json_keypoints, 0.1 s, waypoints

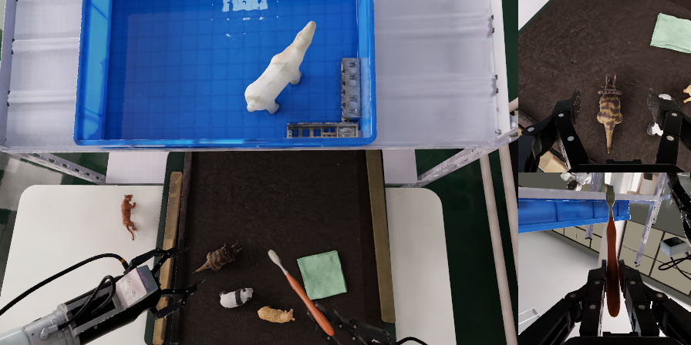R 352 -35 321, 66 75 6, -74 66 -16, 13. L 405 212 209, 42 -59 -69, -81 -58 0, 68. Camera 446 8 895, 23 11 -97, 7 -99 -10
{"right": {"points": [272.6, -124.9, 314.1, 363.9, -45.8, 323.6, 339.7, -24.1, 318.4]}, "left": {"points": [354.1, 282.7, 291.4, 369.1, 186.5, 208.6, 440.8, 237.5, 209.0]}}

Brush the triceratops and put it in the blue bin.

{"right": {"points": [273.4, -126.2, 313.3, 358.8, -41.7, 321.7, 344.0, -28.7, 318.5]}, "left": {"points": [339.1, 292.8, 238.8, 357.0, 192.7, 161.5, 427.5, 244.9, 160.0]}}
